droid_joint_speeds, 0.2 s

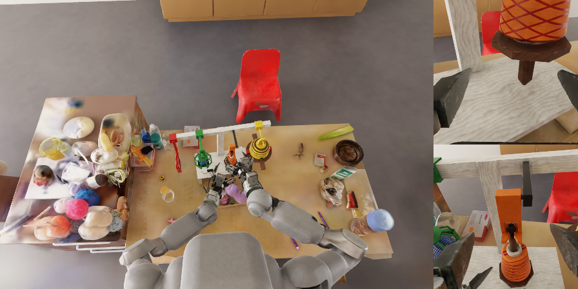R joints -38 43 -20 122 64 -22 48, 544 -87 344, 88 24 -41, 26 -97 0, 80. L joints 41 -71 36 -77 -30 -12 -31, 569 -56 154, 91 -37 -19, -38 -92 0, 85. Camera 32 10 1451, 46 -1 -89, -4 -100 -1

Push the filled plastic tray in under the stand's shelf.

[-0.26, -0.25, 0.00, 0.32, 0.02, 0.10, 0.08, 0.09, 0.18, 0.35, 0.00, -0.40, 0.02, -0.01, -0.07, 0.03]
